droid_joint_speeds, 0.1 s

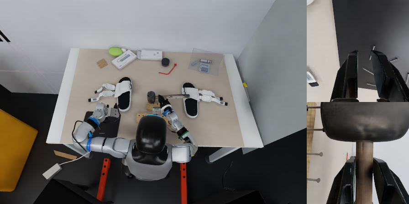R joints -33 -27 35 -4 -55 10 13, 381 -17 90, 84 53 -14, 12 6 99, 20. L joints 0 92 0 -22 0 28 -73, 217 293 68, 14 5 -99, -99 -8 -14, 16. Camera -175 -16 1037, 48 3 -88, 10 -99 2

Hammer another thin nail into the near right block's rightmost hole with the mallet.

[0.04, 0.02, -0.02, -0.06, -0.01, 0.02, -0.07, 1.00, -0.87, -0.26, -1.09, -0.04, 0.94, -0.01, -0.41, 0.80]
